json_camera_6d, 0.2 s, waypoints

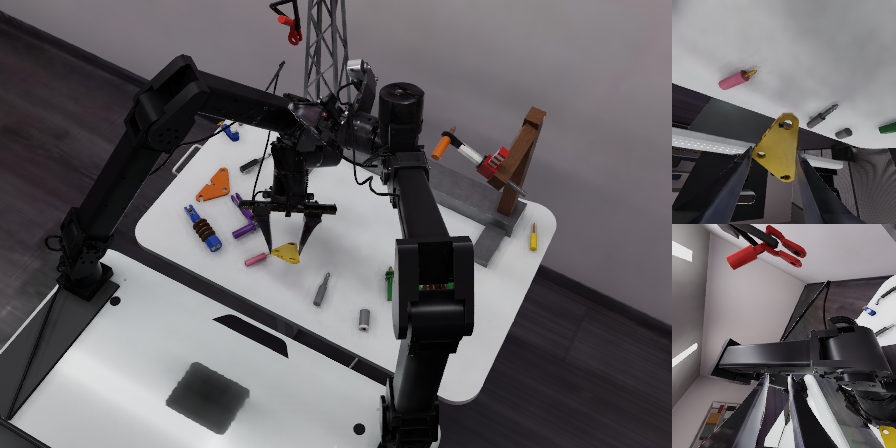R -57 -171 1185, -85 -34 40, 31 30 90, 22. L -90 42 1373, -8 95 31, 99 4 12, 48. Camera 1233, 0 -57 -82
{"right": {"position": [-0.057, -0.171, 1.185], "rotation": [0.423, -0.894, 0.149, 0.310, 0.298, 0.903], "gripper": 0.022}, "left": {"position": [-0.090, 0.042, 1.373], "rotation": [-0.096, -0.315, 0.944, 0.992, 0.041, 0.115], "gripper": 0.048}}

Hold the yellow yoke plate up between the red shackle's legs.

{"right": {"position": [-0.058, -0.144, 1.196], "rotation": [0.310, -0.951, -0.004, 0.420, 0.133, 0.898], "gripper": 0.022}, "left": {"position": [-0.092, 0.042, 1.356], "rotation": [-0.299, -0.229, 0.926, 0.952, -0.010, 0.305], "gripper": 0.005}}
